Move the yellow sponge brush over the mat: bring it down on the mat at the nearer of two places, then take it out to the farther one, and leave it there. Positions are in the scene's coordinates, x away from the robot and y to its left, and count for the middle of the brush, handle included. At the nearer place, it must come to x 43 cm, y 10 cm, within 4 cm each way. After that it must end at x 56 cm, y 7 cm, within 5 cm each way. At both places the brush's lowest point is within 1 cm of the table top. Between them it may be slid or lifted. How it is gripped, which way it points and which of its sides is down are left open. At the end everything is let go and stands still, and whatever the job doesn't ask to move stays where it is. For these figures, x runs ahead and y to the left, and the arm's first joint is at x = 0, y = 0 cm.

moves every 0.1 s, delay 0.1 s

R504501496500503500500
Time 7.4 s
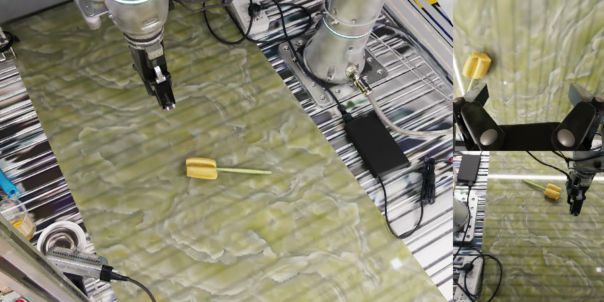C563 R468710391500600503550502413093e560559445

R508502492500506500500
R520507481499509500500
R529510472499513500500
R541517465500515500500
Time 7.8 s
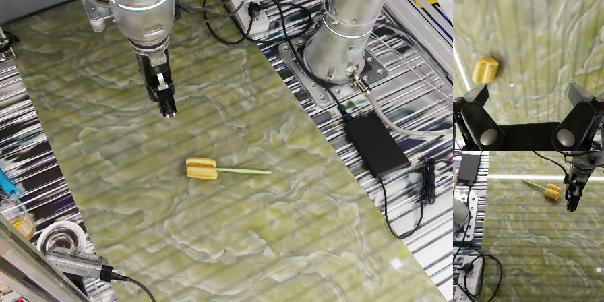C563 R472711386500600502537502407093e560559444

R546522459499516500500
R545530464500515499500
R540536471500515499500
R528536482500512499500
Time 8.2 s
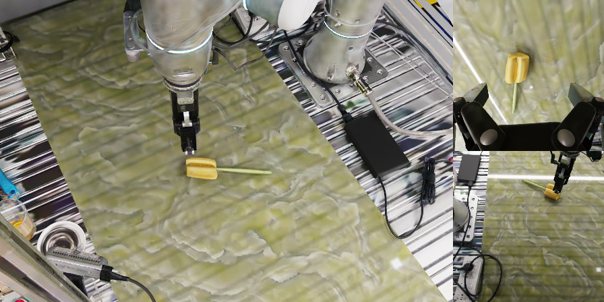C563 R486719370499600499510500400093e559559441

R521535492501508498500
R511527499502505499500
R506519502
R503509502
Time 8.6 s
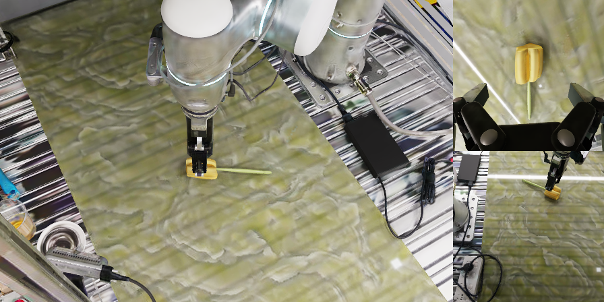C563 R493730366500600500498500400093e554561434

R502504503
hold
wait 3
R500507500
R499514500499501500500
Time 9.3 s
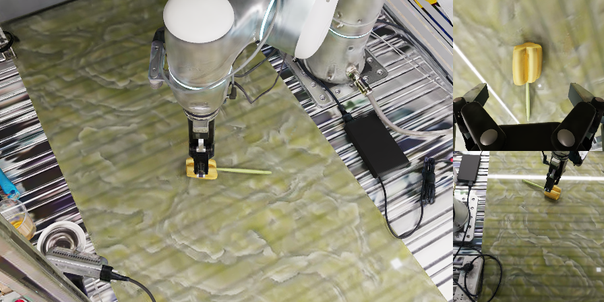C563 R493732366500600500498500400093e553561433

R501527503
R502536506
R504537507
R504533507
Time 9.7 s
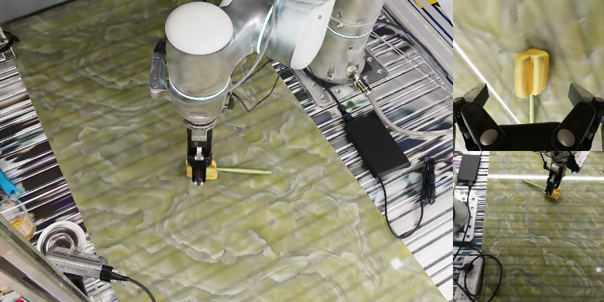C563 R492739365499600498498498400093e548564427

R503523505
R502516504
R501508502500500499460
R501503501500500499460
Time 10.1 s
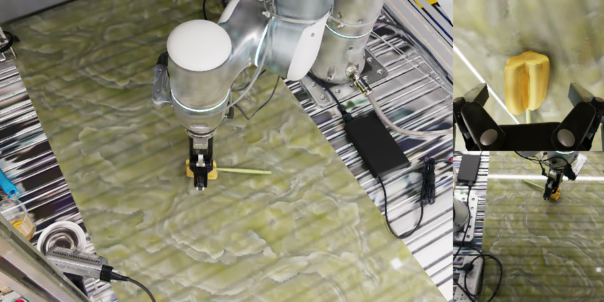C563 R493749366500600499498499400093e543568420

R500500500500501500460
R499499499500500500460
R500499499500500500460
R499499499500500500460
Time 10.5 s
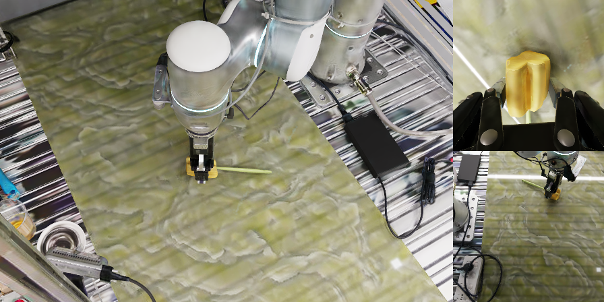C563 R493750367501600500497500400050e542568420

R499499499500500500460
R499499499500500500460
R499499499500500500460
hold
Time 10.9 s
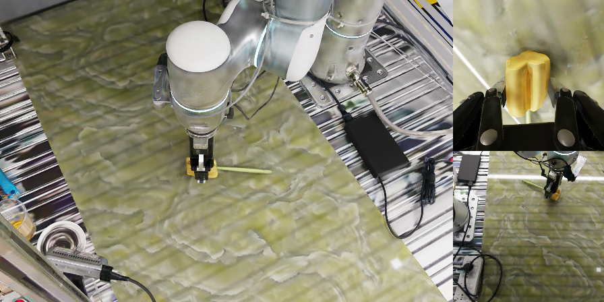C563 R493750367501600500497500400049e542568420

R499499498
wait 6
R500495501
R499489501
R489480506
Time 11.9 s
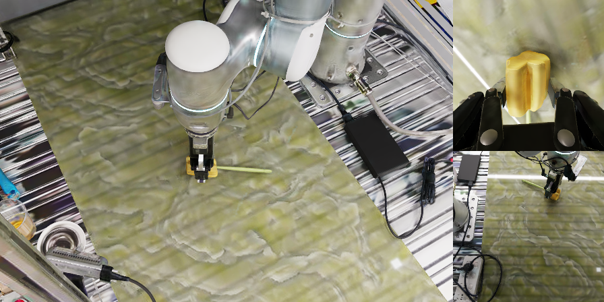C563 R493749367501600500497500400049e543567421

R480473511
R470486515
R466501517
R477515517
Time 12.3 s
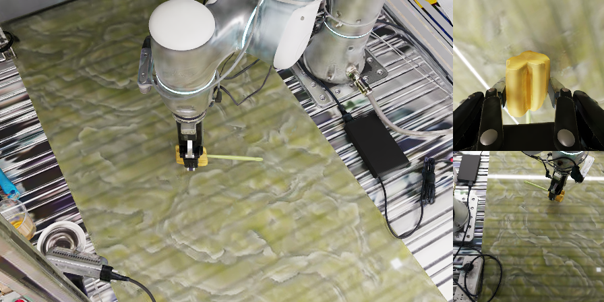C563 R486743371501600500499500400049e544565426

R486520514
R494517507
R497513505
R498507502
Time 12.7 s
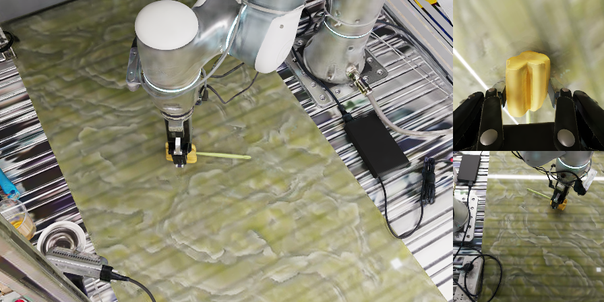C563 R481748375501600500497500400049e539568424

R499503502
hold
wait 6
R495500499
R490500498
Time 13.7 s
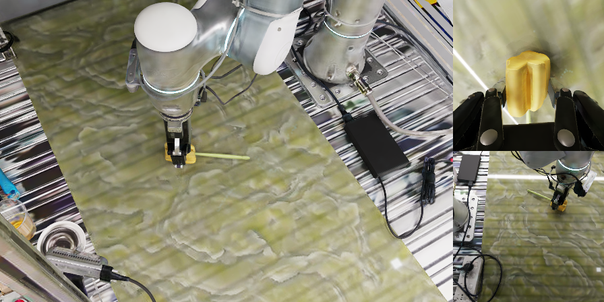C563 R480750376501600500497500400049e538569423

R478500494
R468499491
R460499488
R456498486
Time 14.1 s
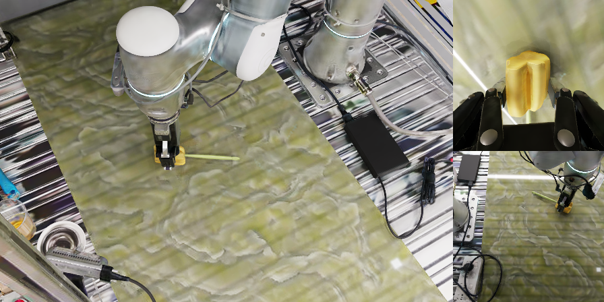C563 R473750374501600500498500400049e534571421

R455499486
R455498486
R460498487
R463498488
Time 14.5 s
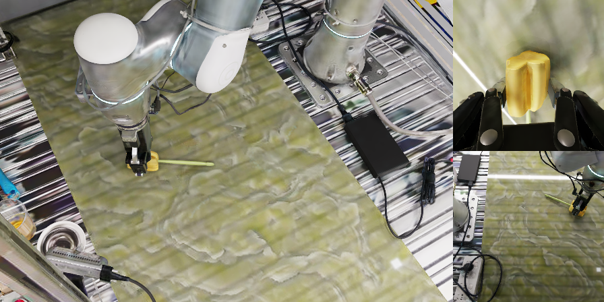C563 R457750370501600500498500400049e527576419

R474499491
R482499493
R492500496
R497500498
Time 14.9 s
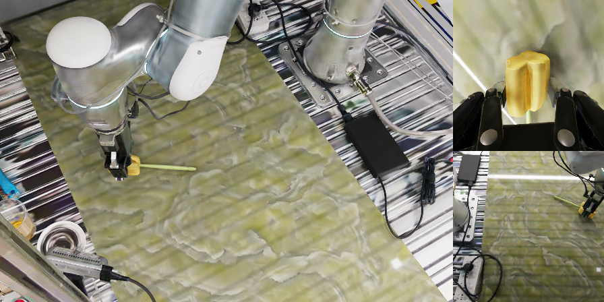C563 R448750368501600500497500400049e523579417

hold
hold
hold
R500500500500500500540
R500500500500500500540
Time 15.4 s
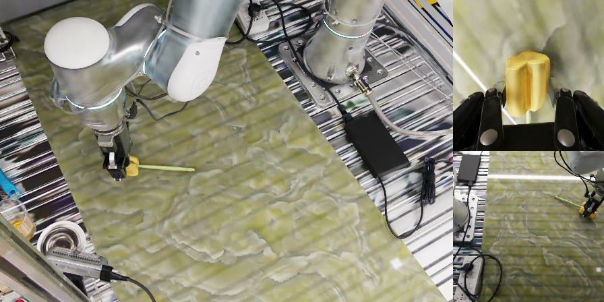C563 R448750367501600500497500400049e523580417

R500500500500500500540
R500500500500500500535
R500500500500500500521
R500500500500500500507
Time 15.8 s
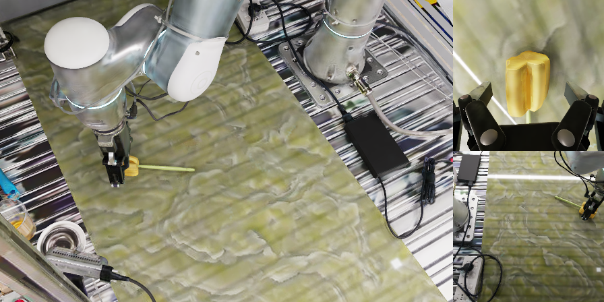C563 R448750367501600500497500400090e523580417

hold
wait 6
R500494500
R500489500
R499474498
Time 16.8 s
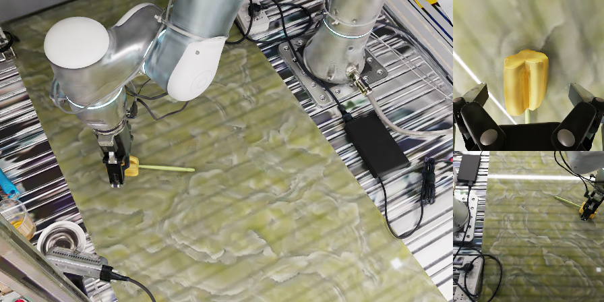C563 R448750368501600500497500400093e523580417

R499462498
R497452495
R496449494
R496455495
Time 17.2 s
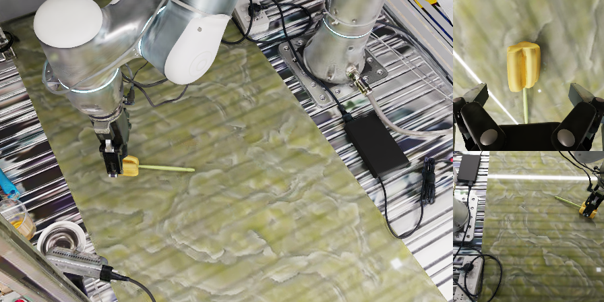C563 R449736369502600501497501400093e529574422

R496462495
R497474496
R498483497
R499491498
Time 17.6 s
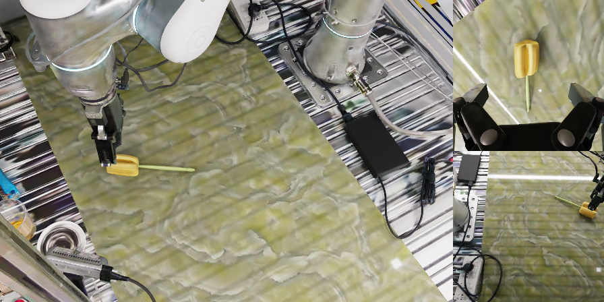C563 R448724368501600500497500400093e535570427

R500496498
R500498498
hold
hold
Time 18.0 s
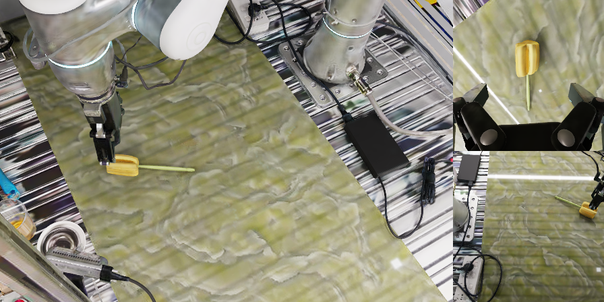C563 R448722368501600500497500400093e535569427

hold
hold
hold
hold
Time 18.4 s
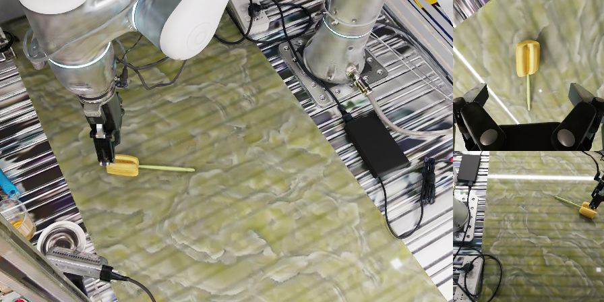C563 R448722367501600500497500400093e535569427

hold
hold
hold
hold
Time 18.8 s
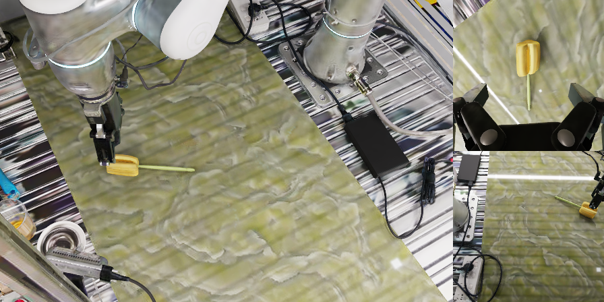C563 R448722367501600500497500400093e535569427

hold
hold
hold
hold
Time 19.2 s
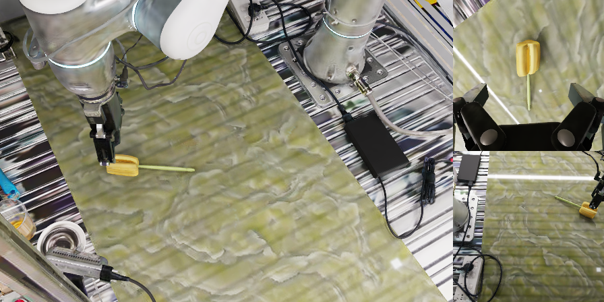C563 R448722367501600500497500400093e535569427

done
